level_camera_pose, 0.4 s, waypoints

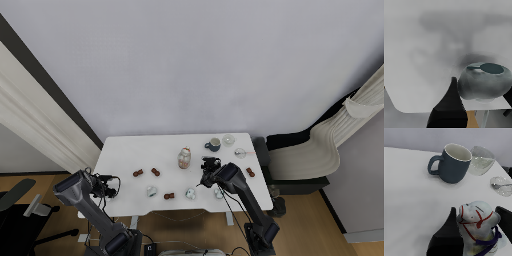R 156 961 483, 30 54 79, 95 -25 -19, 59. L -516 1015 279, -2 100 -2, 100 2 -2, 63. Camera 1057, 0 78 63, 100 -1 0
R539740371530554579595475481059 L371754320498600498600502498063

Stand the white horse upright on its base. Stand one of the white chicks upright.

R536741373535539585585449488017 L370757320498600498600502497022
